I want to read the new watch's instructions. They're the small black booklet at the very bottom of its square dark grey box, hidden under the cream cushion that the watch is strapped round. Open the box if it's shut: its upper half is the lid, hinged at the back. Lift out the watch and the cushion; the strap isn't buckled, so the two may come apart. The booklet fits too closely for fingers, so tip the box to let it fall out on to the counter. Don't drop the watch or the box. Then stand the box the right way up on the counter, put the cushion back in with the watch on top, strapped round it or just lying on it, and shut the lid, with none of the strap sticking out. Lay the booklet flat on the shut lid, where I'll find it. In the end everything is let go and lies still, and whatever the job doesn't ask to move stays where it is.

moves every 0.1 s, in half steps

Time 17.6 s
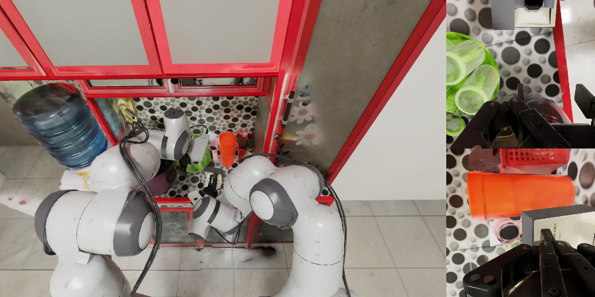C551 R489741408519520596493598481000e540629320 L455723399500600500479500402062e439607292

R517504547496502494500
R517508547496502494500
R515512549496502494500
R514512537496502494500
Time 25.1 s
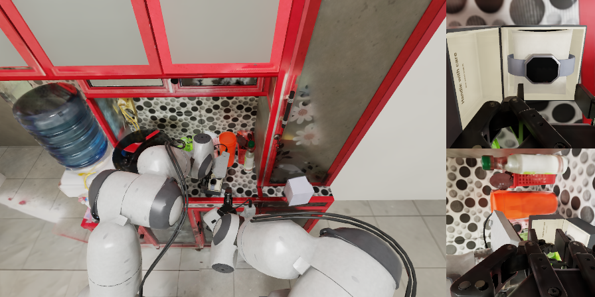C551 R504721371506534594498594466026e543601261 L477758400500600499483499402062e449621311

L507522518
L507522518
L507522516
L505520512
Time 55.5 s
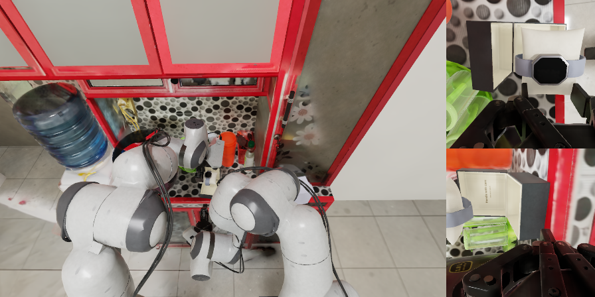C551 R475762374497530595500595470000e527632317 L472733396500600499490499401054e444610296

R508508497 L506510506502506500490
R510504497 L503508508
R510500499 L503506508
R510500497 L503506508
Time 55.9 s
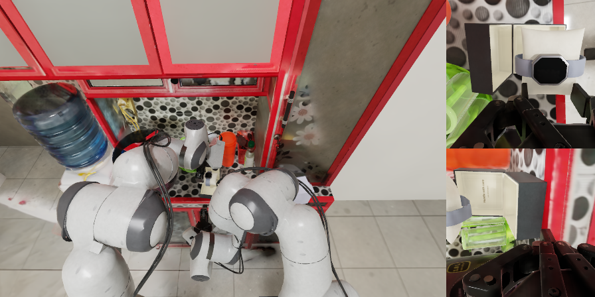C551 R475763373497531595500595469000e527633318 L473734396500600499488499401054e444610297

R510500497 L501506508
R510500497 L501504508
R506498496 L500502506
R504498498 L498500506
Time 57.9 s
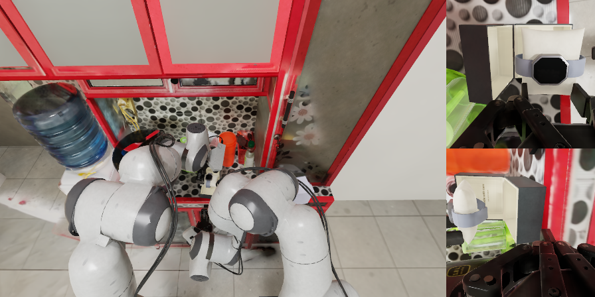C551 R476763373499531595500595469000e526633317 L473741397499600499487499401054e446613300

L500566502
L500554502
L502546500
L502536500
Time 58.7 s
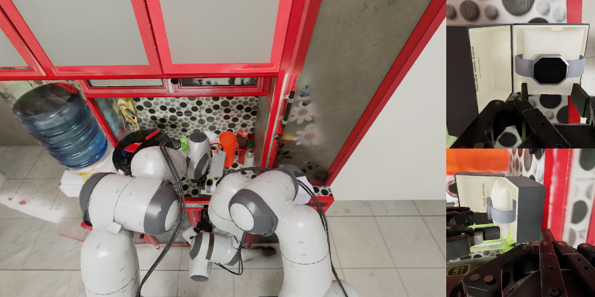C551 R476763373499531595500595469000e526633317 L473753397499600499487499401054e448617307

L502528498
L502526498
L502524498
L502520500
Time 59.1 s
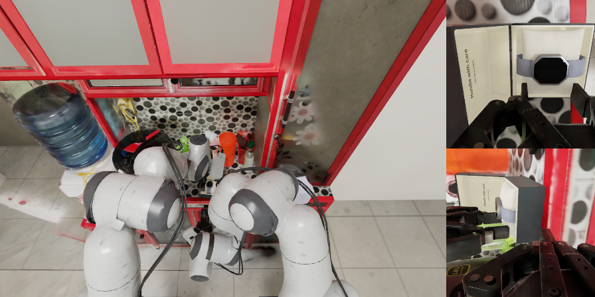C551 R476763373499531595500595469000e526633317 L473757397499600499487498401054e448619309

L502520500
L502520500
L502518500
L502514500
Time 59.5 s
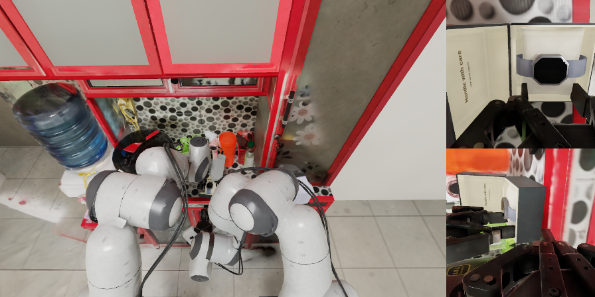C551 R476762373499531595500595469000e526633317 L473760397499600499487499401054e449620310

L502508500
L502506500
L502504500
hold
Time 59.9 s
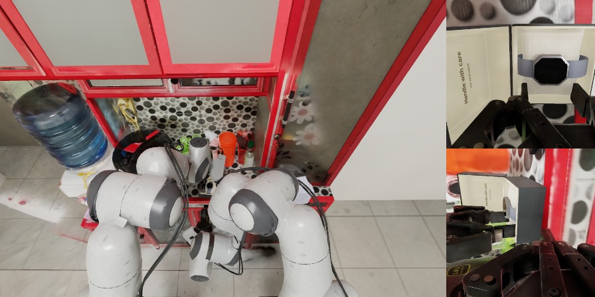C551 R476762373499531595500595469000e526633317 L473760397499600499487499401054e449620310

hold
hold
L500500496
L500500496
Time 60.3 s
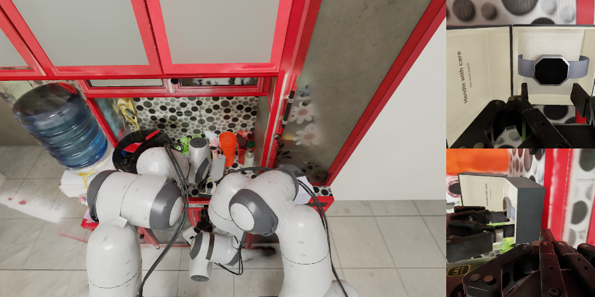C551 R476762373499531595500595469000e527633317 L473760397500600500487500401054e449620310

L500500496
hold
hold
hold
hold
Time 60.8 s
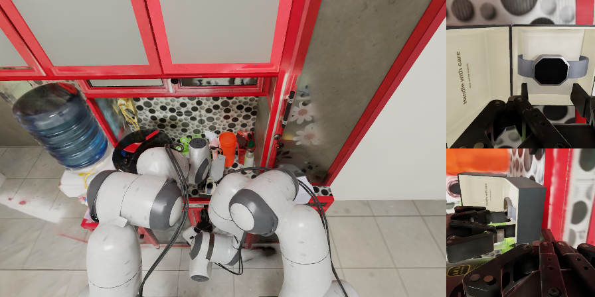C551 R476762373499531595500595469000e527633317 L473761397500600500487500401054e449620310

L500498498500500500514
L500496498500500500507
L500496498500500500507
L500496498
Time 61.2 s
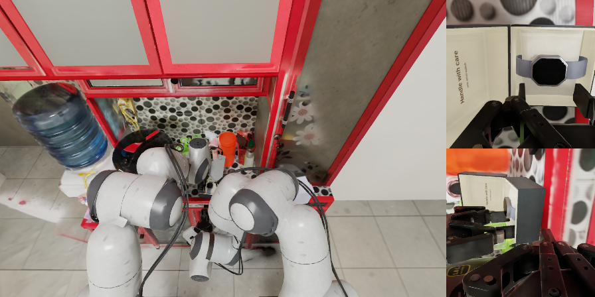C551 R476762373499531595500595469000e527633317 L473761397500600500487500401059e449620310

L502478498
L502460498
R501500510 L502430498
R503500520 L500406494
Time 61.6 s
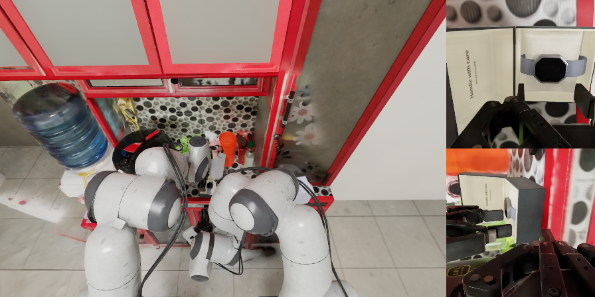C551 R477762373500531595500595469000e527633318 L473756398500600502487502401061e448619308

R502500526 L499406488
R500502532 L502404496
R498502538 L504406506
R495502540 L507412514
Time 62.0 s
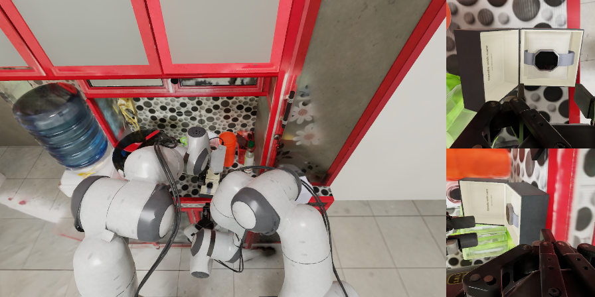C551 R478762376501531595499595469000e528632318 L474744399501600502487502401061e447614302

R495502544 L513428541
R495504542500494498500 L516448559
R493504540500494498500 L518468567494500504500
R492504532 L514486557494500504500
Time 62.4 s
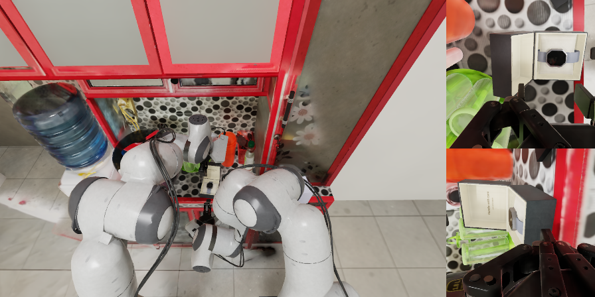C551 R479762381501532595499595469000e530632319 L477733405501600503487503401061e446613302

R491504523 L513506555494498504500
R489504515 L509518551494498504500
R489504513 L507520547494498504500
R489504511 L505518542494498504500
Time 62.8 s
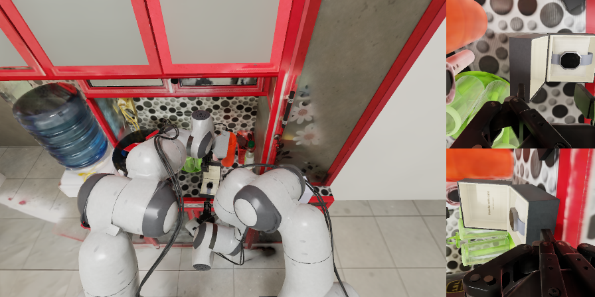C551 R479762382500532595500595468000e530632319 L478734411501600503487503401061e448617306

R491504511 L504516538494498504500
R494504508 L504512536494498504500
R496504502 L502512532494498504500
R496504500 L502510532494498504500
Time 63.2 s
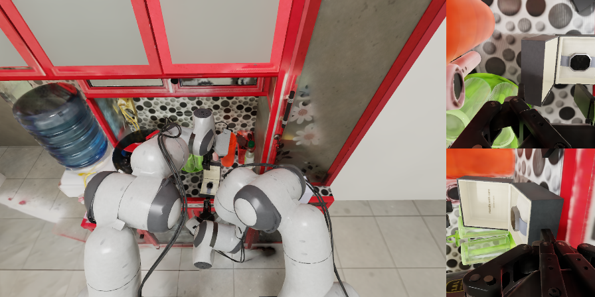C551 R478762383499531595501595469000e530633319 L479735414501600502487502401061e449619309

R496504498 L502512530494498504500
R496504498 L500510524
R498504498 L499508520
L497506514
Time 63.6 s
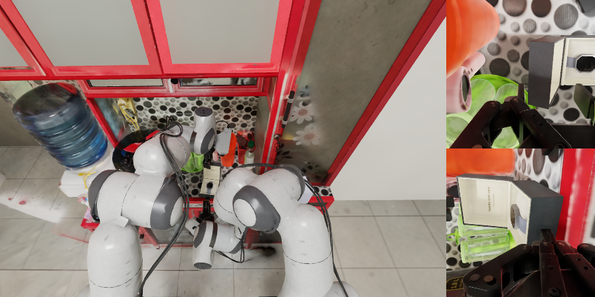C551 R478762383498531595501595469000e530633319 L480735417501600502487502401061e449621311

L495506512
L495506510
L496506508
L497506510
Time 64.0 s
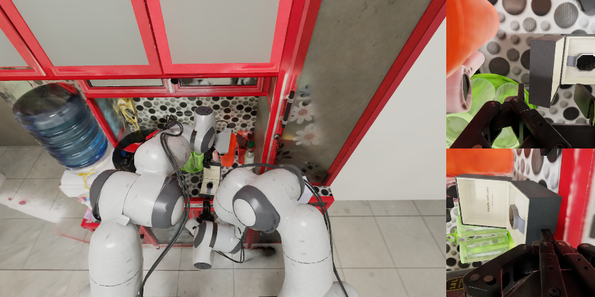C551 R478763383499531595501595469000e530633319 L480736417500600500487500401061e450622312

L499504508
L500502506
hold
hold
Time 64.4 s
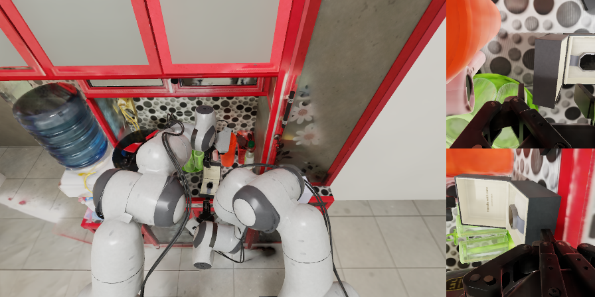C551 R478763383499532595501595468000e530633319 L480736418499600500487499401061e450623313

hold
L498498496
L498498496
L498498496
L498498496
L498498496
L498498496
L498498496
L498498496
L498498496
L498498496
L498498496
L498498496
L498498496
L500514498
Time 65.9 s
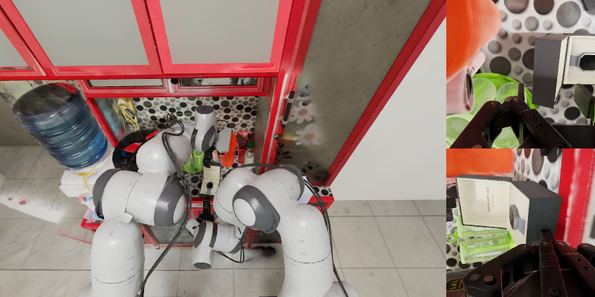C551 R478763383499531595501595469000e530633319 L480736418499600499488499401061e450623313

L500528500
L500542502502502500500
L501552508
L503556510
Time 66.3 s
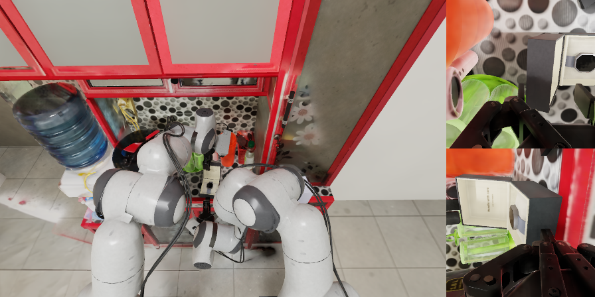C551 R478763383499531595501595469000e530633319 L479740416499600498488498401061e450623313

L503556508
L502538496504504498500
L501518484504502498500
L498494472
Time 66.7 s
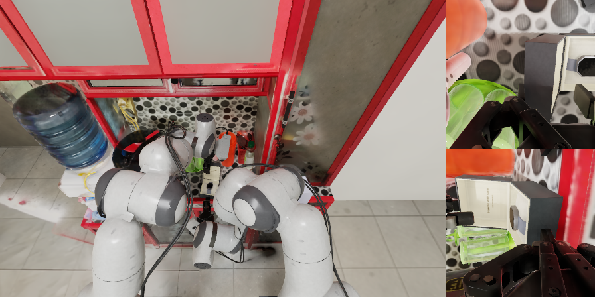C551 R478763383499531595501595469000e530633319 L479744414499600498487498401061e451624314

L497474458
L494466439
L493466427
L491476419
